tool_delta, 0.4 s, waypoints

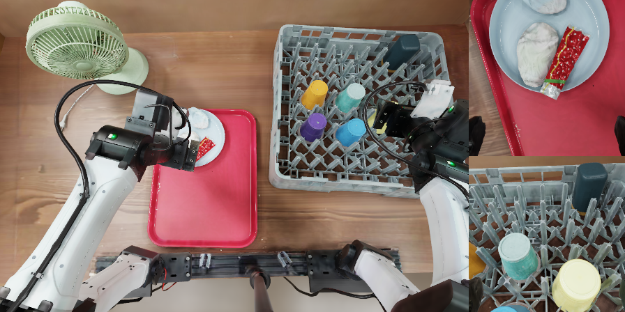R 389 578 303, 9 52 85, 99 2 -12, 93. L -148 614 208, 8 95 31, 97 0 -25, 93. Camera 783, -1 96 30, 100 1 0

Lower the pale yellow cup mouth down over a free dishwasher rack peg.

R491445433502489498501 L500501500500499501501
